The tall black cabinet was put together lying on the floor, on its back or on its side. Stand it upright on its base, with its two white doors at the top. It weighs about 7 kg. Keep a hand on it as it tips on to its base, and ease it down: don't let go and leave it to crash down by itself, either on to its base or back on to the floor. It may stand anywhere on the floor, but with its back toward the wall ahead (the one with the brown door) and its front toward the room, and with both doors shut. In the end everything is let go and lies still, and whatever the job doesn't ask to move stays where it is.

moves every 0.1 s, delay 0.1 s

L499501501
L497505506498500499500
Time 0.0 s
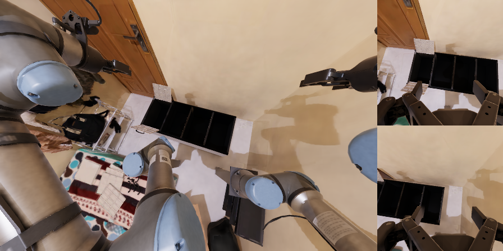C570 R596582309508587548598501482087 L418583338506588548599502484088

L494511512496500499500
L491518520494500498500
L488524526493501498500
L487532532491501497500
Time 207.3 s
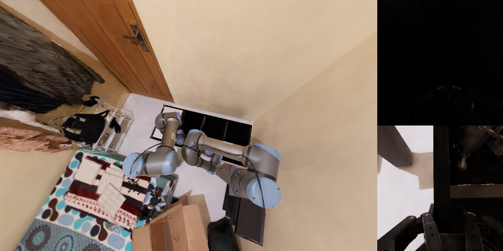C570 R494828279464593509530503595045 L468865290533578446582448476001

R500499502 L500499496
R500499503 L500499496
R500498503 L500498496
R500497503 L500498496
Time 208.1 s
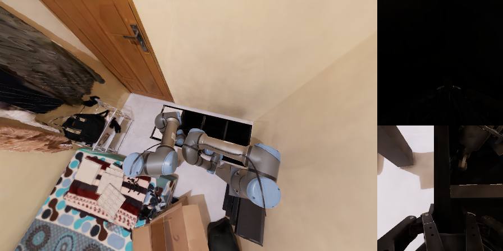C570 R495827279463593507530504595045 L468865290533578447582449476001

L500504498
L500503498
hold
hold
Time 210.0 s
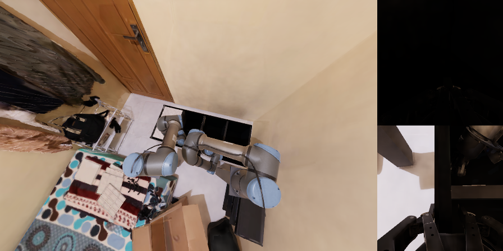C570 R494827279460591509529503596044 L469872290531579447583450475001

R501497499502499506500
hold
hold
hold
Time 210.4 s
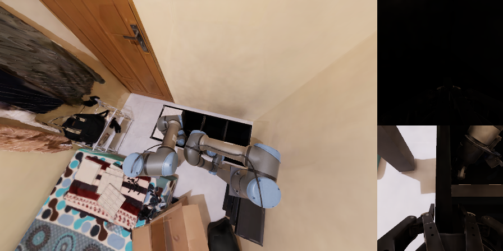C570 R495826278456589510528503596044 L469872290531579447583450475001

hold
L499500499
R500500501
L499500498
L499500497
R499500501 L499500497
L499500497
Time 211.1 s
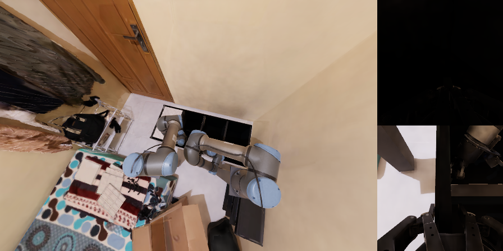C570 R495827279456589510528503596044 L469872290531579447583450475001

R500500502 L500500497
L500500497
L500500497
L500500497
L499500497
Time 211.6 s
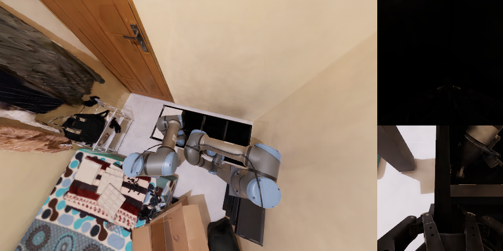C570 R495827279455589510528503596044 L469872289531579447583450475001

L499500497
L499500497
L500500497
L500500497
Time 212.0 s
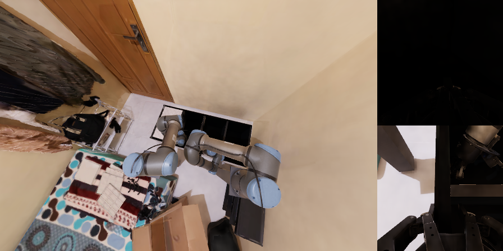C570 R495827279455589510528503596045 L468872289531579447583450475001

L500500497
L500500497
L500500497
L500500497
L500500497
L500500497
L500500497
L500500497
L500500497
L500500497
L500500497
L500500497
R500500501 L500500497
L500500497
R500500502 L500500497
R500499502 L500500497
L500500497
L500500497
L500499497
L500499497
R500499502 L500499497
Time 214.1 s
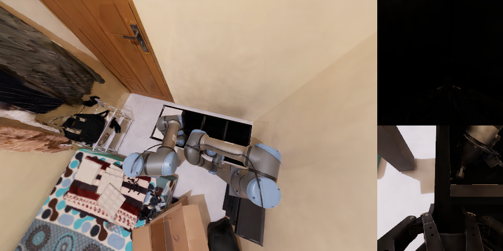C570 R495827279456589510528503596045 L468872289531579447583450475001

R500499502 L500500497
R500499502 L500500497
R500499502 L500499497
R500498502 L500499497
R500498502 L500499496
R500498502 L500500496
R500499502 L500500496
R500499502 L500500497
R500499502 L500500496
R500499502 L500500496
R500499502 L500500496
R500499502 L500500496
R500499502 L500500496
R500499502 L500500497
R500499502 L500500497
L500500496
R500499502 L500500496
L500500496
R500499502 L500500496
R500499502 L500499496
R500499502 L500499496
R500499502 L500499496
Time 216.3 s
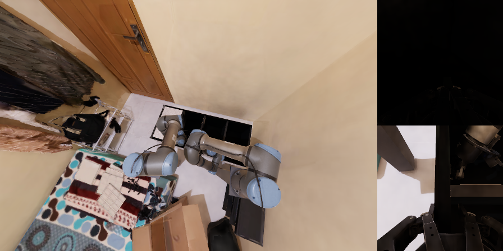C570 R495826279456589510528503596045 L468872289531579447583450474001

R500498502 L500500496
R500498502 L500499496
R500498502 L500499496
R500499502 L500499496
R500499502 L500500496
R500498502 L500499496
R500498502 L500499496
R500498502 L500499496
R500499502 L500500496
R500499502 L500500496
R500499502 L500500496
R500499502 L500500496
R500499502 L500500496
R500499502 L500500496
R500499502 L500500496
R500499502 L500500496
R500499502 L500500496
R500499502 L500500496
R500499502 L500500496
R500499502 L500500496
R500499502 L500500496
R500499502 L500499496
R500499502 L500499497
R500499502 L500499497
R500498502 L500500497
R500498502 L500500497
R500498502 L500499497
R500499502 L500499497
R500499502 L500499497
R500499503 L500500497
R500499503 L500499497
R500499502 L500499497
R500499502 L500499496
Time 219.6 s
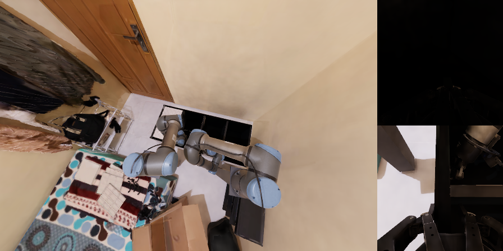C570 R495826279456589510528503596045 L469871290531579447583450475001

R500499502 L500500496
R500499502 L500500496
R500499502 L500500496
R500499502 L500500496
R500499502 L500500496
R500499502 L500500496
R500499502 L500500496
R500499502 L500500496
R500499502 L500500496
R500499502 L500500496
R500499502 L500500496
R500499502 L500500496
R500499502 L500500496
R500498502 L500500496498500500500
R500498502 L500500496
R500498502 L500499496
R500499502 L499499496
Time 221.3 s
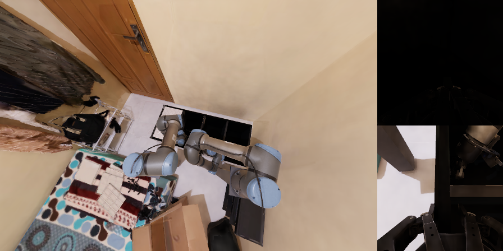C570 R495826279456589510528503596045 L469871290531578447583450475001

R500499502 L499499496
R500499502 L499500496
R500499502 L500500496
R500499503 L500499496
R500499503 L500499496
R500499503 L500499495
R499499502 L500500495
R499499502 L500499495
R499499502 L500499495
R499499502 L500499495
R499499502 L500500495
R499499502 L500500495
R499499502 L500500495
R499499502 L500500495
R499499502 L500500495
R499499502 L500500495
R499499502 L500500495
R499499502 L500500495
R499499502 L500500495
R499499502 L500500495
R499499502 L500500495
R499498503500501500500 L500500495
R499498503 L500499495
R500498503 L500499495
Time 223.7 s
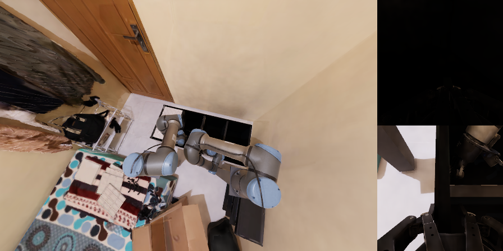C570 R495825279456589509528504596045 L468871290532579447583450475001

R500498503 L500499495
R500498503 L500499495
R499498503 L500499495
R499498503 L499499495
R500498503 L499499495
R500500500 L500500500500500500500
R500500500
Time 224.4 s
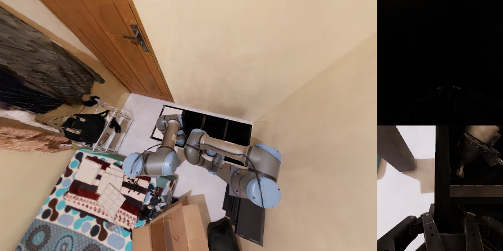C570 R495825279456589509528504596045 L468870290532579447583450475001

R499501499 L500505499
R499505496 L500505499
R499505496 L500504499
R500504497
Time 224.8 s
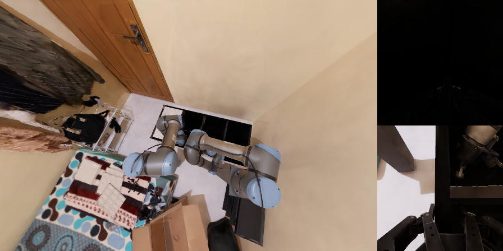C570 R494826279456589510529503596044 L468872290532579447583450475001

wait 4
L500500500
L501501501
L501501501
L501501501
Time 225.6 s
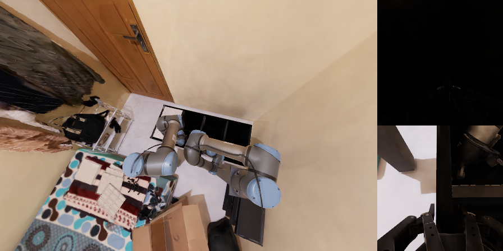C570 R494827278456589510529503596044 L469872290532578447583450475001

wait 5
R501500501
R501500502
R501500502
hold
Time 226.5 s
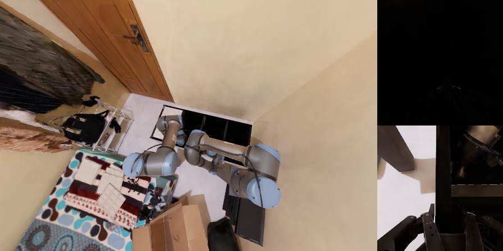C570 R495827279456589510529503596044 L469872290532578447583450475001

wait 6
L500500499
R500500501
hold
hold
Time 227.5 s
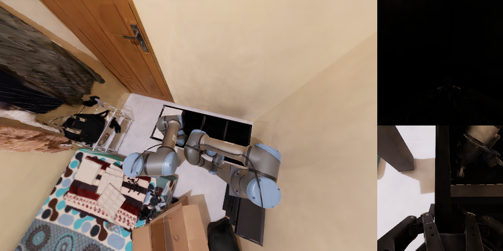C570 R495827279456589510529503596044 L469872290532579447583450475001

L500500498
L500500498
R501500500
R501500501 L500500498
L500500498
L500500498
L500500497
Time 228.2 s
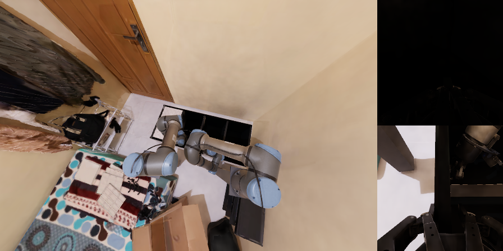C570 R495827279456589510529504596044 L469872290532579447583450475001

L500500497
L500500497
L500500497
L500500496
R500500502 L500500496
L500500496
L499500496
L499500495
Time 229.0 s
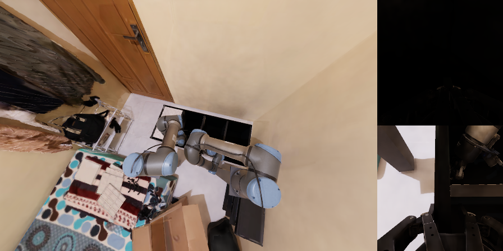C570 R495827279456589510529504596045 L469872290532579447583450475001

R501500502 L499500495
R501500502 L500500495
R501500502 L500500495
R501500502 L500500495
R501500502 L500500495
R501500502 L500500495
R501500502 L500500495
R501500502 L500500495
R501500502 L500500495
R501500502 L500500495
R501500502 L500500495
R501500502 L500500495
R501500502 L500500495
R501500502 L500500495
R501500502 L500500495
R501500502 L500500495
R501500502 L500500495
R501500502 L500500494
R501500502 L500500494
R501500502 L500500494
R501500502 L500500494
R501500502 L500500494
R501500502 L500500494
R501500502 L500500494
R501500502 L500500494
R501500502 L500500494
R501500502 L500500494
R501500502 L500500494
R501500502 L500500494
R501500502 L500500494
R501500502 L500500494
R501500502 L500500494
R501500502 L500500494
R501500502 L500500494
R501500502 L500500494
R501500502 L500500494
R501500502 L500500494
R501500502 L500500494
R501500502 L499500494
R501500502 L499500493
R501500502 L499500493
R501500502 L500500493
R501500502 L499500493
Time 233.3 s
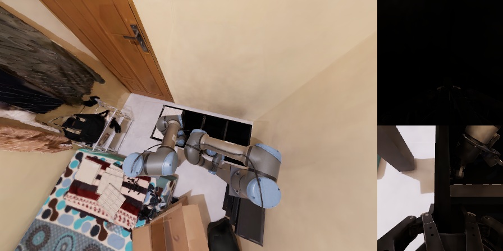C570 R495827279456589510528504596045 L469872290532579448583450475001

R501500502 L499500493
R501500502 L499500493
R501500502 L499500493
R501500502 L499500493
R501500502 L499500493
R501500502 L499500493
R501500502 L499500493
R501500502 L499500493
R501500502 L499500493
R501500502 L499500493
R501500502 L499500493
R501500502 L499500493
R501500502 L499500493
R501500502 L499500493
R501500502 L499500493
R501500502 L499500493
R501500502 L499500493
R501500502 L499500493
R501500502 L499500492
R501500502 L499500492
R501500502 L499500492
R501500502 L499500492
R501500502 L499500492
R501500502 L499500492
R501500502 L499500492
R501500502 L499500492
R501500502 L499500492
R501500502 L499500492
R501500502 L499500492
R501500502 L499500492
R501500502 L499500492
R501500502 L499500492
R501500502 L499500492
R501500502 L499500492
R501500502 L499500492
R501500502 L499500492
R501500502 L499500492
R501500502 L499500492
R501500502 L499500492
R501500502 L499500492
R501500502 L499500492
R501500502 L499500492
R501500502 L499500492
R501500502 L499500492
R501500502 L499500492
R501500502 L499500492
R501500502 L499500492
R501500502 L499500492
R501500502 L499500492
R501500502 L499500492
R501500502 L499500492
R501500502 L499500492
R501500502 L499500492
R501500502 L499500492
R501500502 L499500492
R501500502 L499500492
R501500502 L499500492
R501500502 L499500492
R501500502 L499500492
R501500502 L499500492
R501500502 L499500493
R501500502 L499500493
R501500502 L499500493
R501500502 L499500493
R501500502 L499500493
R501500503 L499500493
R501500503 L499500493
R501500503 L499500493
R501500502 L499500493
R501500502 L499500493
R501500503 L499500493
R501500503 L499500493
R501500503 L499500493
R501500502 L499500493
R501500502 L499500493
R501500503 L499500493
R501500503 L499500493
R501500503 L499500493
R501500502 L499500493
R501500503 L499500494
R500500503 L499499494
R500499503 L499499494
R500499503 L500498494
R500498503 L500498494
R500498504 L500498494
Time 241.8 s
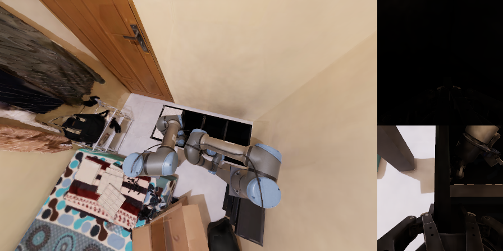C570 R495827279456589509528504596045 L469871290532579448583450475001

R500498504 L500498494
R500500500500500500500 L500500500500500500500
R500500500 L500500500
hold
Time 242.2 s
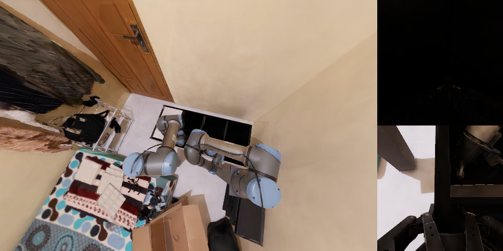C570 R495827279456589509528504596045 L469871289532579448583450475001

hold
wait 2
L500501499
L500502498499500500500
L500502498
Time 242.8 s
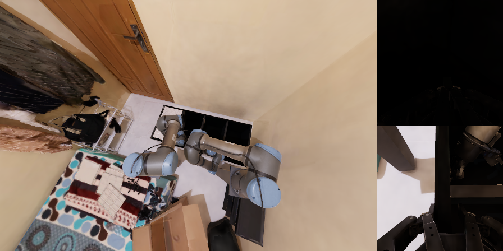C570 R495827279456589509528504596045 L469871289532579448583450475001

L500502498
L500501498
L500501498
hold
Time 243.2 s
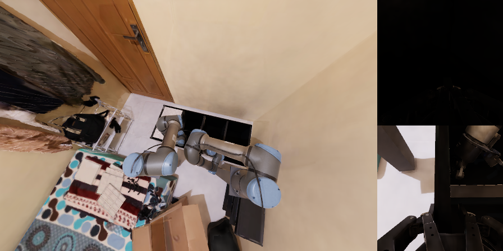C570 R495827279456589509528504596045 L469872289532579447583450475001

hold
hold
hold
hold
hold
hold
hold
hold
hold
hold
hold
R501499500501500500500
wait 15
L500500498
L500500497
L500499497
R501500500 L499499497
R501500501 L499499496
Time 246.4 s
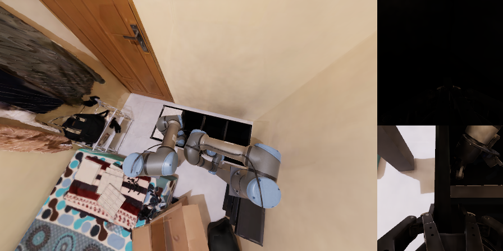C570 R495827279456589510528503596045 L469872289532579448583450475001

L499500496
L500500496
R501500502 L500500495
L500500495
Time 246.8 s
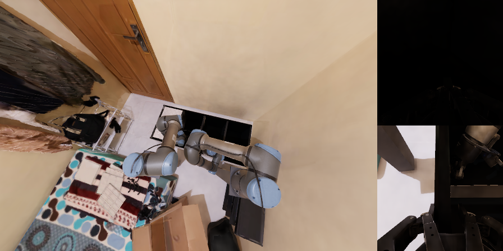C570 R495827279456589510528504596045 L469872289532579448583450475001

L500500495
L500500495
L500500495
L500500495
L500500495
L500500495
L500500495
L500500495
L500500495
L500500495
L500500495
L500500495
R501498503 L500499495498500501500
R500497504 L500498495
R500496504 L500497496
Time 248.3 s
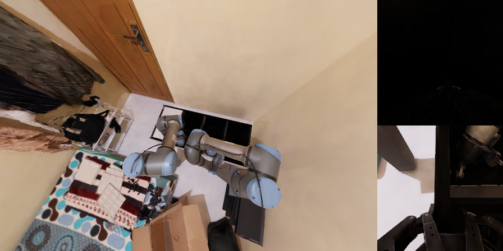C570 R495826279456589509528504596045 L469872289532579448583450475001

R500495505 L499496496
R500494506 L499495496
R500493506 L500495496498501500500
R500500500500500500500 L500500500500500500500
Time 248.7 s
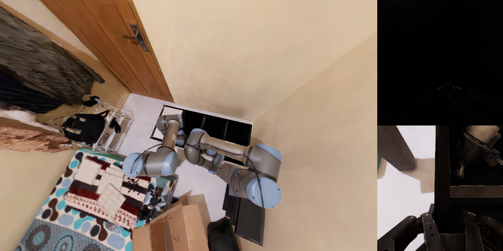C570 R495826279456589510528504596044 L469870289532579447583450476001

R500500500 L500500500
R499504497 L499501501
R499508495 L500504499
R500505496 L500504499
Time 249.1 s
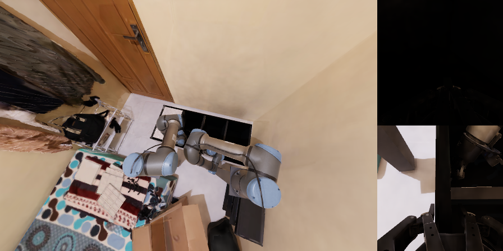C570 R495826279456589509528504596044 L469870290532579447583450476001

R500504497 L500504499
hold
hold
R500489499
R499467499501500500500
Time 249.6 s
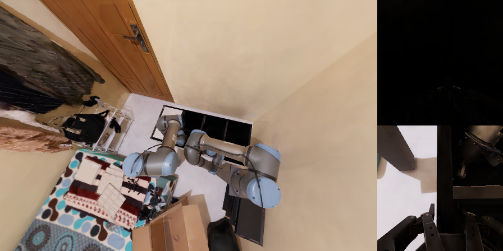C570 R495827278456589509528504596044 L469871290532579447583450476001

R499457499
R498470500
R499491500
hold
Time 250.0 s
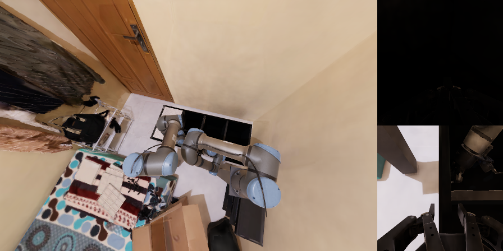C570 R495816278456589510528503596044 L469871290532579447583450476001

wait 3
R503500502
R512499509
R525499518
R538498526500500499500
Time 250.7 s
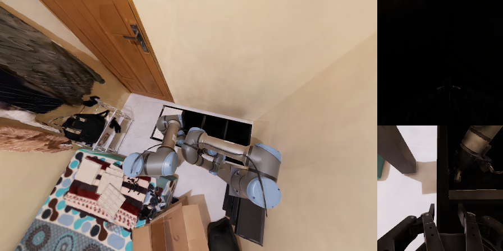C570 R498816281456589510528503596044 L469871290532579447583450476001

R546496531499499499500
R553494532
R557492530500499502500
R558492525501500503500
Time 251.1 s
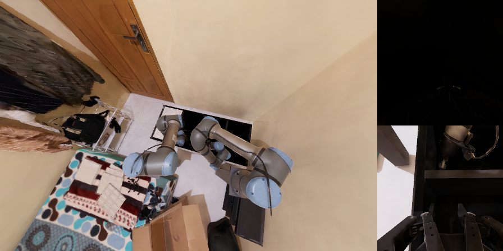C570 R517814292457590509527504596044 L469871290532579447583450476001

R555491520501500504500
R548491515501501504500
R538491510502501504500
R524494506501500503500
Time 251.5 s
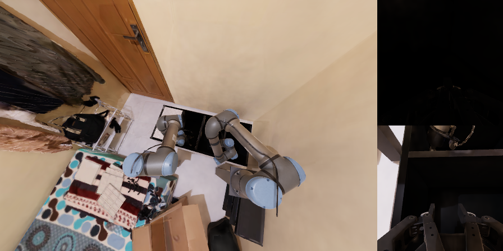C570 R535811298452587511528503596044 L469871290532579447583450476001

R511497503
R502498501
hold
hold
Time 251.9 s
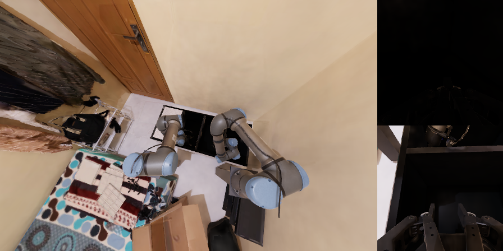C570 R537810298451586511527504596044 L469871290532579447583450476001

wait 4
L498500502501502500500
L494502512504506500500
L487504527509513501500
L482506546515520502500
L477504563520527503500
L475501576522531504500
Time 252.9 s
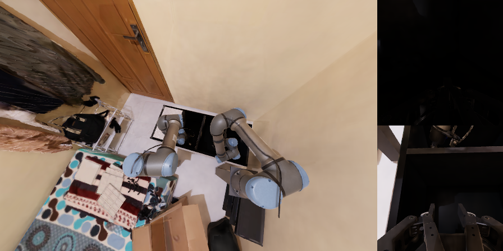C570 R537810298451586511527504596044 L463873302519587454576457451001

L474495588523535506500
L476488598524537508500
L478479604524539510500
L482470607523539512500
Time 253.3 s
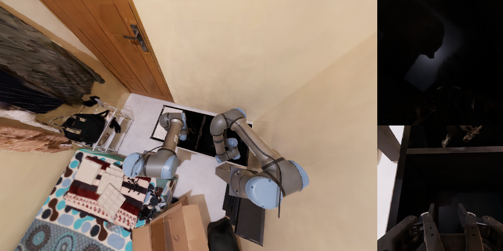C570 R537810298451586511527504596044 L455871329498597474551479417001

L487461607521538514500
L493453603520535516500
L497448596518531516500
L500446585516527516500
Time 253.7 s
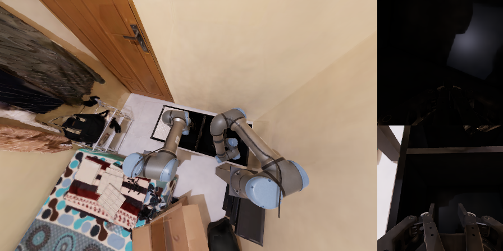C570 R537810298451586511527504596044 L450855370473596510504511401001

L503448573513523515500
L505453559511518513500
L505462544508513510500
L503475528505508506500
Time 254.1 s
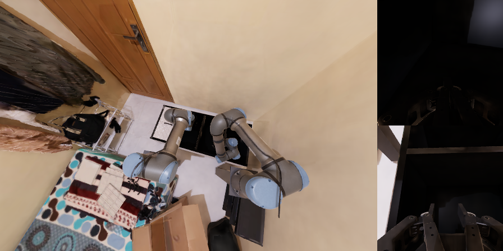C570 R537810298451586511527504596044 L450840390463588529479522405001

L502487514502503503500
L502495507
L502497504
L501497505
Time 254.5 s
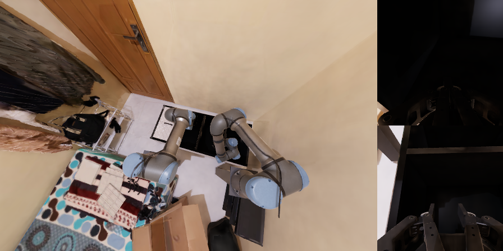C570 R537810298451586511527504596044 L451836394461586532473523406001

L501497503
L501497503
L501498503
L500499502
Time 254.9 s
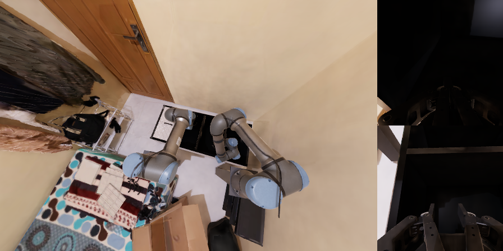C570 R537810298451586511527504596044 L451836395461586533473523406001

hold
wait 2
L498500500
L497500500
L496500500
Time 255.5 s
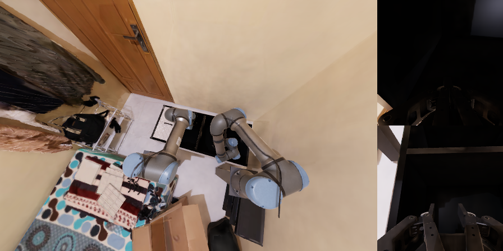C570 R537810298451586511527504596044 L451836395461586533473524407001

L496500501
L496500501
L496500501
L497500500
